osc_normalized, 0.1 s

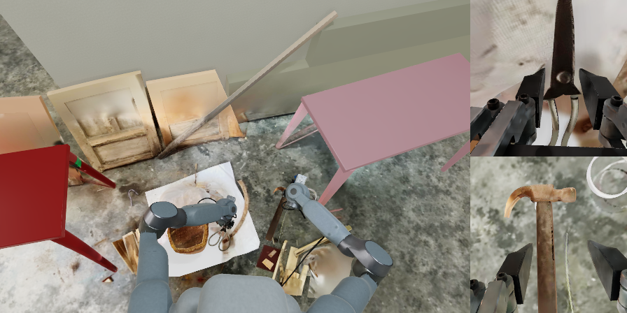R 543 -258 158, 27 -10 -96, -34 -94 0, 51. L 408 68 15, -5 2 -100, -29 -96 -1, 30. Camera 67 22 1544, 44 1 -90, 5 -100 2

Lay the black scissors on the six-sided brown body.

[0.000, 0.000, 0.000, 0.000, 0.000, 0.000, -0.02, 0.000, 0.000, 0.000, 0.000, 0.000, 0.000, 0.67]
